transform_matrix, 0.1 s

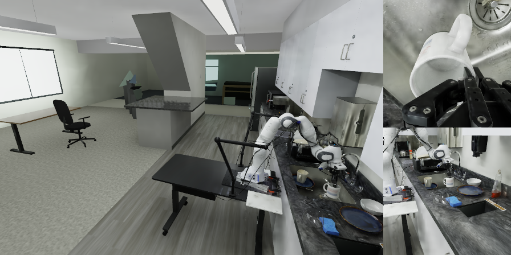R 608 -36 175, 18 -10 -98, 44 90 -1, 7. Camera -16 -1718 1137, -34 88 -32, 93 36 0
matrix: -0.882 0.435 0.179 0.608 0.424 0.900 -0.098 -0.036 -0.204 -0.011 -0.979 0.175; gripper: 0.007

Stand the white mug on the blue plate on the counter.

matrix: -0.892 0.423 0.159 0.596 0.417 0.906 -0.070 -0.033 -0.174 0.003 -0.985 0.250; gripper: 0.001
